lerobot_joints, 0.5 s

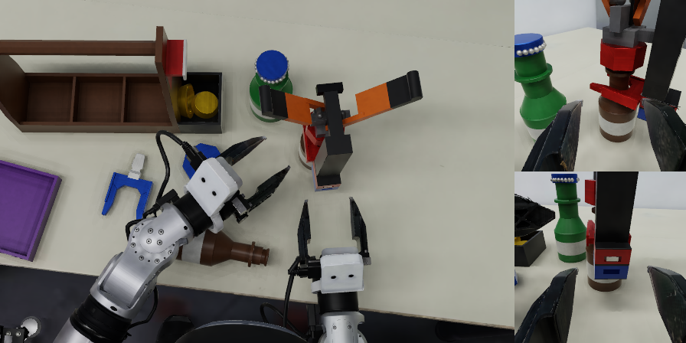R joints 3 -25 44 -15 10 -11 -36, 273 -68 76, 98 17 -2, 17 -99 0, 52. L joints -16 25 -19 -16 -20 16 -18, 321 12 109, 71 -70 -11, -70 -71 0, 43. Camera 80 3 967, 25 3 -97, 11 -99 0
{"right_j1.pos": 2.8, "right_j2.pos": -24.8, "right_j3.pos": 43.8, "right_j4.pos": -15.0, "right_j5.pos": 10.3, "right_j6.pos": -10.8, "right_j7.pos": -36.2, "right_grip.pos": 63, "left_j1.pos": -15.9, "left_j2.pos": 25.0, "left_j3.pos": -19.3, "left_j4.pos": -16.3, "left_j5.pos": -20.3, "left_j6.pos": 15.9, "left_j7.pos": -18.1, "left_grip.pos": 52}

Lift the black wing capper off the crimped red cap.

{"right_j1.pos": -7.2, "right_j2.pos": -22.2, "right_j3.pos": 39.9, "right_j4.pos": -5.3, "right_j5.pos": 17.9, "right_j6.pos": -12.3, "right_j7.pos": -29.0, "right_grip.pos": 64, "left_j1.pos": -15.9, "left_j2.pos": 25.0, "left_j3.pos": -19.3, "left_j4.pos": -16.4, "left_j5.pos": -20.4, "left_j6.pos": 16.0, "left_j7.pos": -18.1, "left_grip.pos": 53}
